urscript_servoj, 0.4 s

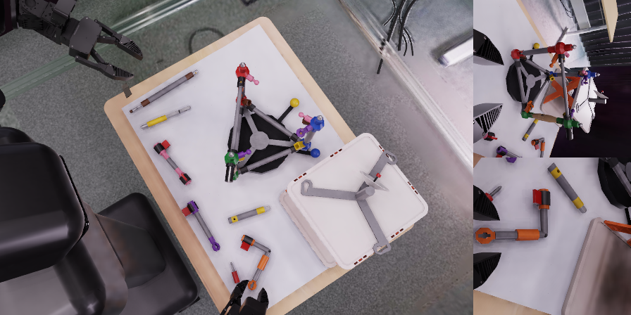R joints -28 -97 87 -134 -63 0 -16, 265 -282 58, 53 36 -77, 51 -86 -4, 38. L joints -46 123 -88 -133 62 -23 -27, 296 302 268, 55 -70 -45, -79 -62 0, 46. Camera 270 -193 1102, 13 21 -97, 85 -53 0
servoj([-0.4898, -1.6942, 1.5184, -2.3305, -1.0960, 0.0010, -0.2734]) # right
rq_move(154) # right
servoj([-0.7954, 2.1495, -1.5323, -2.3160, 1.0891, -0.4093, -0.4671]) # left
rq_move(130) # left

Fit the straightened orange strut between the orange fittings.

servoj([-0.5005, -1.5765, 1.5074, -2.2597, -1.1037, 0.0472, -0.3116]) # right
rq_move(150) # right
rq_move(129) # left
